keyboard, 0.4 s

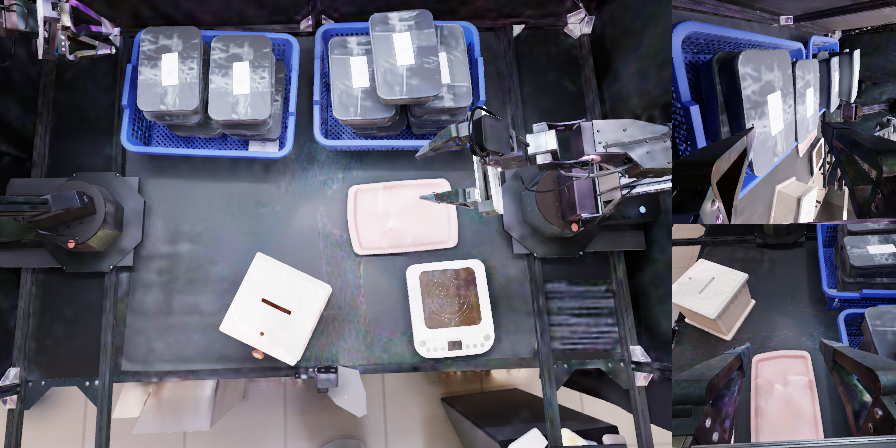R 139 678 213, -86 50 -3, -3 1 100, 59. L -391 735 477, 83 51 21, 53 -85 -3, 59. Camera 952, 1 98 20, 100 -1 0

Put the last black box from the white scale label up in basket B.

L> d13 r2 s15 i2 e1 j3
